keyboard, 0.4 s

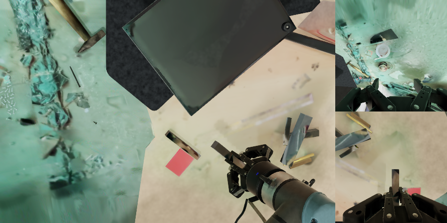R 330 881 -344, -17 99 0, -64 -10 -76, 18. L -456 560 -276, 3 88 47, -100 0 6, 88. Camera 974, 19 95 -24, 98 -19 0

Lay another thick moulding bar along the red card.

R> a63 f26 s45 i1 l5 x18
